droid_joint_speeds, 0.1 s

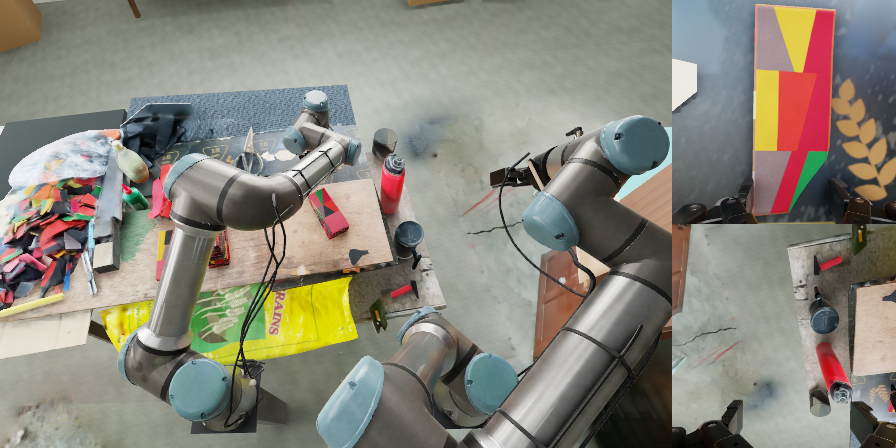R joints 44 -127 111 -94 -71 -41, 371 -366 424, 46 0 -89, 1 100 1, 87. L joints 63 -39 65 -116 -90 144, 759 71 5, -1 0 -100, 16 -99 0, 64. Camera -83 24 1046, 50 -1 -86, -2 -100 0

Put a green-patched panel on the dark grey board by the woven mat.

[0.00, 0.00, 0.00, 0.00, 0.00, 0.00, 0.00, -0.06, -0.34, 0.12, 0.24, 0.00, -0.25, 0.00]
